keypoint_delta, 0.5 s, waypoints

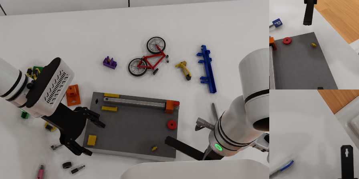R 154 633 135, 0 100 -1, -47 -1 -88, 19. L -95 649 186, 59 77 -24, -38 1 -92, 62. Camera 753, 0 91 43, 100 0 0

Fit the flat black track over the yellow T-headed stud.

R447487480478501486519501516 L500500500498500496501500505
